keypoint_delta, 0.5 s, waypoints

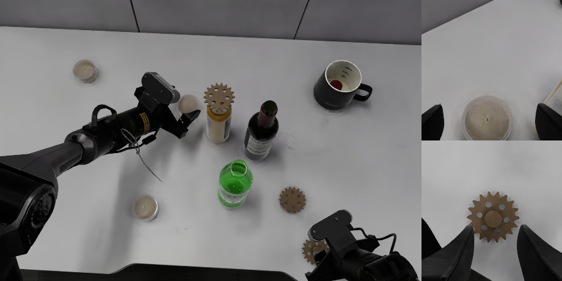R 229 803 57, -12 96 24, 88 -1 47, 36. L -65 795 380, 59 57 57, 70 0 -71, 77. Camera 865, 0 94 34, 100 0 0

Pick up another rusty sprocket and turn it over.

R500503498503500499496501494 L500500501503499495497500502
